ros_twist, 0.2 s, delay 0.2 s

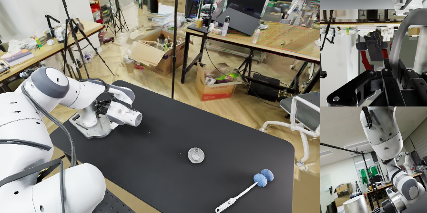R 475 524 122, -2 98 -18, -100 -2 2, 12. Camera 41 -272 901, 58 42 -70, 59 -81 0

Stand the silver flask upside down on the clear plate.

twist: {linear: {x: 0.000, y: 0.001, z: 0.003}, angular: {x: 0.01, y: 0.01, z: -0.01}}
gripper: {position: 0.027}
